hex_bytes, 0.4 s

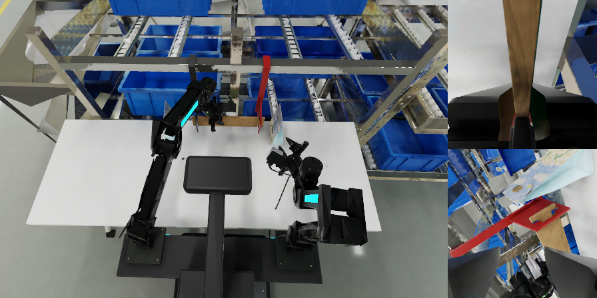R 213 815 446, -22 26 94, -42 85 -33, 47. L -22 915 610, 43 90 0, 3 -1 100, 8. Camera 1004, -1 89 46, 100 1 0

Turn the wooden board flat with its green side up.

8008008008008008007457FE811800729800870FFF
